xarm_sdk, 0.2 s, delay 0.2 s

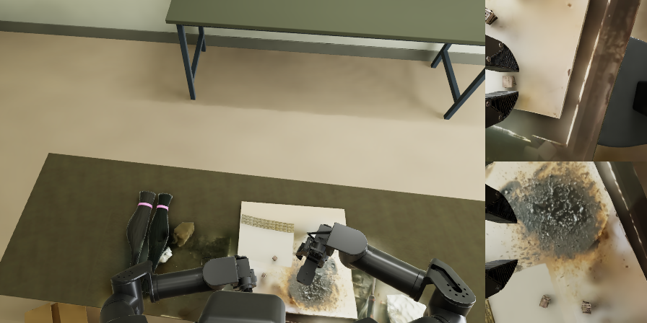R 321 -242 137, 0 -1 -100, 47 88 -1, 46. L 244 -6 44, 0 0 -100, -17 99 0, 24. Camera 27 4 1374, 50 0 -87, 0 -100 1
right.set_servo_cartesian([320.5, -242.1, 136.8, -179.7, 0.4, 152.1])
right.set_gripper_position(368)
left.set_servo_cartesian([243.6, -5.9, 44.5, 179.8, -0.1, -170.2])
left.set_gripper_position(195)

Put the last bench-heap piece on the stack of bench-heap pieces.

right.set_servo_cartesian([320.5, -242.4, 136.6, -179.7, 0.5, 152.1])
right.set_gripper_position(369)
left.set_servo_cartesian([240.5, 24.7, 62.7, 180.2, 0.2, -171.6])
left.set_gripper_position(199)
